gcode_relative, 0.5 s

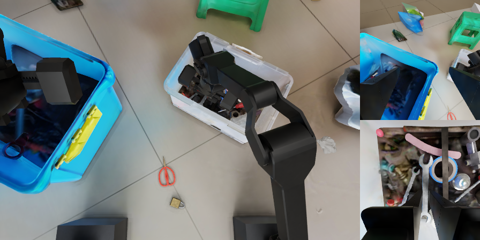R 456 -90 52, 16 -4 -99, -51 -86 -5, 8. L 350 235 426, 77 1 -64, 1 -100 0, 86. Camera 155 -2 761, 28 0 -96, -1 -100 0

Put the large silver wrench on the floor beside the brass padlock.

T1 G91 G1 X-19.5 Y-16.1 Z138.9 A1.0 B-4.9 C7.5 S0.0
